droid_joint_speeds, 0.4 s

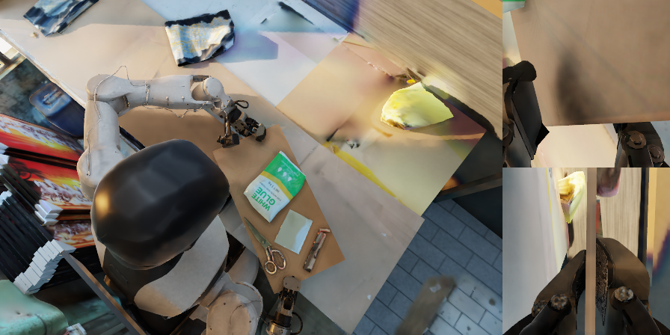R joints 26 78 -56 -112 -132 36 -59, 157 -334 122, 89 45 4, -2 -5 100, 3. L joints 19 -35 -11 -96 114 -25 36, 443 88 156, 14 -82 -56, -38 47 -80, 48. Camera 125 -174 1198, 20 19 -96, 68 -73 0

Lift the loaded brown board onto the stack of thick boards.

[0.06, 0.05, -0.17, -0.18, -0.30, -0.07, 0.14, 1.00, 0.14, 0.39, -0.08, -0.12, 0.02, 0.12, 0.13, 0.62]
